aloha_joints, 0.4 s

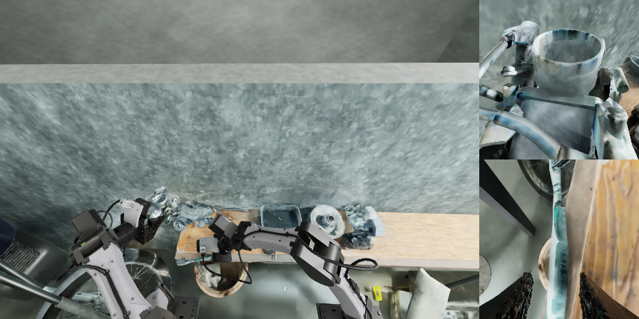R joints 63 127 88 -22 -20 -33, 179 179 18, -11 55 -83, 98 20 1, 40. L joints 48 53 54 -64 57 56, 227 351 249, 78 -38 -49, -42 -91 4, 54. Camera -88 40 869, 68 5 -73, 4 -100 -2
[0.842, 0.932, 0.948, -1.114, 0.997, 0.982, 0.58, 1.107, 2.220, 1.533, -0.392, -0.351, -0.583, 0.42]

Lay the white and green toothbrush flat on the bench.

[0.842, 0.932, 0.948, -1.114, 0.997, 0.982, 0.15, 1.116, 2.261, 1.588, -0.393, -0.353, -0.581, 0.41]
